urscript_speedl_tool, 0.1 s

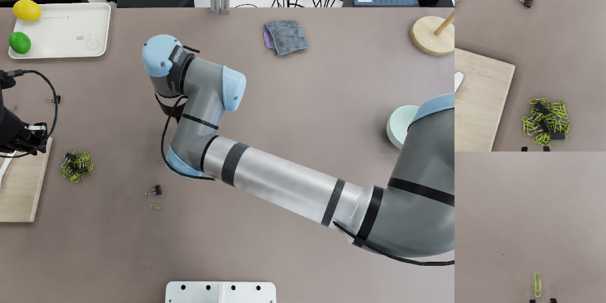R -121 747 350, 0 100 0, 60 0 -80, 18. L -440 642 237, 0 100 0, 97 0 26, 18. Camera 785, 1 94 34, 100 -1 0

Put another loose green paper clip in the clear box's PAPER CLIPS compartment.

speedl(in_tool([0.007, -0.003, 0.034, 0.00, 0.00, 0.00]), a=5) # right
rq_move(204) # right
speedl(in_tool([0.000, 0.000, 0.000, 0.00, 0.00, 0.00]), a=5) # left
rq_move(204) # left
